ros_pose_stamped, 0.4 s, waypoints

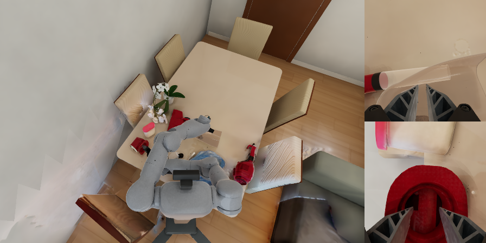R 414 279 54, 69 65 -33, -16 -31 -94, 31. L 534 -173 110, 37 -21 -91, -52 -86 -1, 9. Camera -146 38 1389, 50 -3 -86, -1 -100 2
right_pose: {position: {x: 0.4137, y: 0.2793, z: 0.0537}, orientation: {x: -0.766, y: 0.278, z: -0.262, w: 0.517}}
right_gripper: {position: 0.0312}
left_pose: {position: {x: 0.5341, y: -0.1731, z: 0.1097}, orientation: {x: 0.940, y: -0.264, z: 0.210, w: 0.054}}
left_gripper: {position: 0.0093}

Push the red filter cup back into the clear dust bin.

right_pose: {position: {x: 0.4261, y: 0.2926, z: 0.0485}, orientation: {x: -0.765, y: 0.280, z: -0.261, w: 0.519}}
right_gripper: {position: 0.0314}
left_pose: {position: {x: 0.5192, y: -0.1708, z: 0.0951}, orientation: {x: 0.943, y: -0.271, z: 0.185, w: 0.051}}
left_gripper: {position: 0.0100}
